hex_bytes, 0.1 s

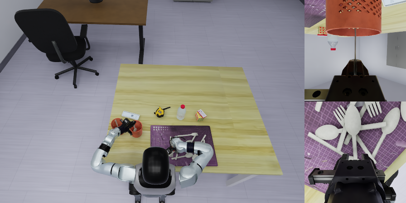R 170 1147 398, 6 100 4, 55 0 -84, 27. L -105 1024 542, 69 32 65, -69 1 73, 1. Camera 1184, 1 82 57, 100 -1 0

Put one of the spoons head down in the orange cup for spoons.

7FC802826800800800A5E7FF7FD802800800800FFF
